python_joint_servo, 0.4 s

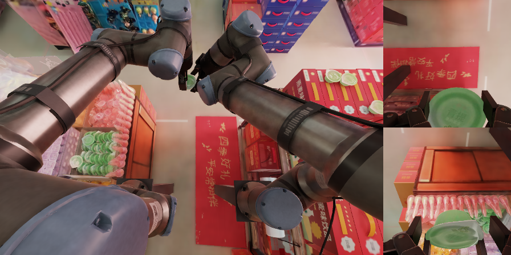R joints -59 -97 -117 -39 115 124, 470 6 431, -1 50 -86, -100 -1 0, 79. L joints -100 -95 -108 -67 90 -101, 470 42 433, 0 0 -100, 100 1 0, 62. Camera 74 -6 1017, 32 2 -95, 2 -100 -2
right.servo_j([-1.025, -1.692, -2.049, -0.684, 2.013, 2.161])
right.gripper.move(0.079)
left.servo_j([-1.745, -1.666, -1.886, -1.161, 1.575, -1.766])
left.gripper.move(0.062)

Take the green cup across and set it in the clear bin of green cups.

right.servo_j([-1.027, -1.676, -2.034, -0.716, 2.013, 2.160])
right.gripper.move(0.088)
left.servo_j([-1.744, -1.660, -1.877, -1.177, 1.576, -1.765])
left.gripper.move(0.046)
